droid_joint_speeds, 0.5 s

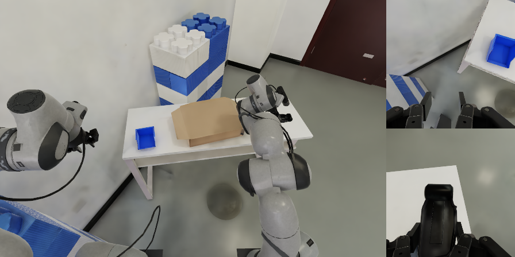R joints 31 32 -45 -84 -17 113 88, 691 -485 886, 0 -62 -79, -100 0 -1, 54. L joints -10 -47 13 -123 19 94 -28, 350 424 1108, 29 17 -94, 50 -87 0, 43. Camera -54 8 1706, 63 1 -78, -1 -100 -1

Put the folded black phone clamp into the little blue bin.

[0.23, -0.28, 0.00, -0.25, -0.17, 0.07, -0.03, 0.84, 0.00, 0.00, 0.00, 0.00, 0.00, 0.00, 0.00, 0.50]
